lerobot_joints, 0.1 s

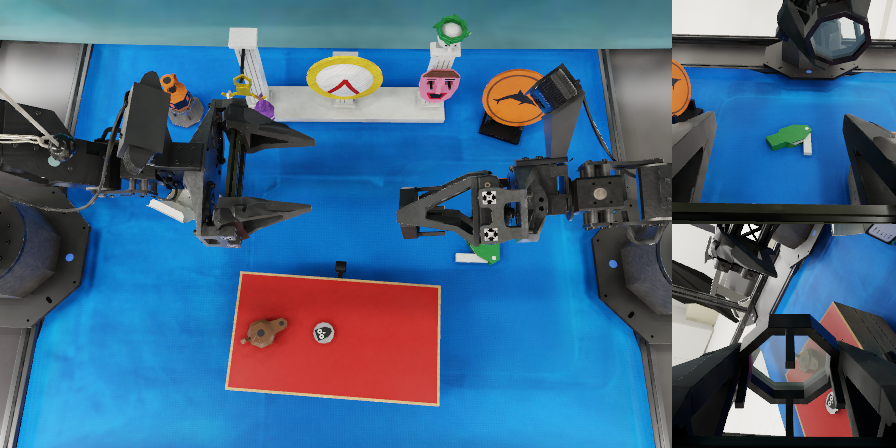R joints -3 -25 54 -14 -13 78, 10 -76 237, 1 96 -28, 42 -26 -87, 49. L joints 14 -7 55 19 -48 -14, 52 41 226, 0 -100 -3, -100 0 2, 69. Camera -137 -2 687, 28 1 -96, 2 -100 -1
{"right_j1.pos": -3.2, "right_j2.pos": -24.6, "right_j3.pos": 54.0, "right_j4.pos": -14.3, "right_j5.pos": -13.1, "right_j6.pos": 78.0, "right_grip.pos": 70, "left_j1.pos": 14.0, "left_j2.pos": -7.5, "left_j3.pos": 55.3, "left_j4.pos": 19.1, "left_j5.pos": -47.5, "left_j6.pos": -14.0, "left_grip.pos": 99}

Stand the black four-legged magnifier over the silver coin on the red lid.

{"right_j1.pos": -9.6, "right_j2.pos": -11.3, "right_j3.pos": 49.9, "right_j4.pos": -17.4, "right_j5.pos": -33.6, "right_j6.pos": 93.7, "right_grip.pos": 8, "left_j1.pos": 14.1, "left_j2.pos": -8.2, "left_j3.pos": 54.8, "left_j4.pos": 19.0, "left_j5.pos": -47.9, "left_j6.pos": -13.8, "left_grip.pos": 99}
